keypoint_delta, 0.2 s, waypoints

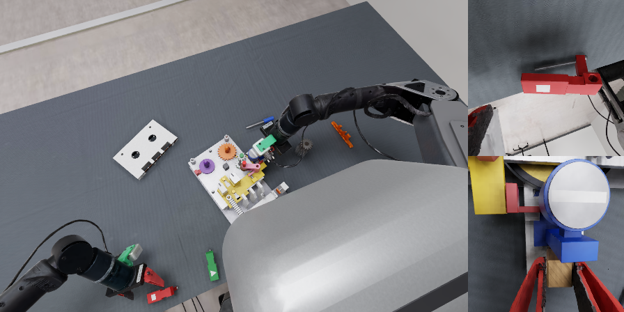R 111 719 321, -31 95 -2, -60 -18 78, 17. L -235 700 -103, 45 81 -39, 89 -34 31, 98. Camera 773, 0 93 38, 100 0 0

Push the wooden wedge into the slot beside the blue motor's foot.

R494501504502499497523508470 L500500500504498501496501498
